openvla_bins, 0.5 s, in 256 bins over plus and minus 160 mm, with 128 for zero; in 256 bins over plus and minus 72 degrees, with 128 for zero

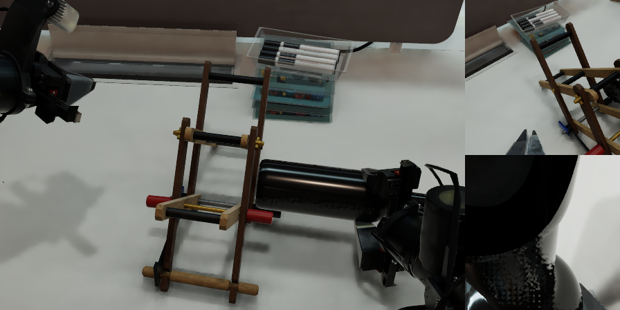R 175 56 734, -27 -39 88, -5 92 39, 68. L -171 -82 639, 59 -11 80, 75 46 -48, 0. Camera 625, 0 -72 -69

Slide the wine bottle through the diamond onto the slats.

119 127 129 128 128 128 78 128 128 128 128 128 128 0
